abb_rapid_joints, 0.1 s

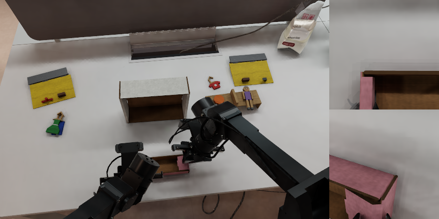R joints 21 127 104 -63 -24 18, 379 -78 40, -14 40 -91, 4 -91 -41, 19. L joints -37 108 65 -21 -25 -33, 365 93 28, 55 6 -84, 2 -100 -6, 8. Camera 155 7 756, 50 -3 -87, -8 -100 0
T_ROB_R: MoveAbsJ [21.3,127.4,103.6,-63.4,-24.4,17.7], vmax, fine, tool0;
T_ROB_R: g_MoveTo 19.2;
T_ROB_L: MoveAbsJ [-37.5,107.7,64.9,-21.1,-25.1,-32.7], vmax, fine, tool0;
T_ROB_L: g_MoveTo 8.4;

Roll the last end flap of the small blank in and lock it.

T_ROB_R: MoveAbsJ [24.5,130.3,109.3,-68.5,-16.4,21.6], vmax, fine, tool0;
T_ROB_R: g_MoveTo 17.8;
T_ROB_L: g_MoveTo 0.0;
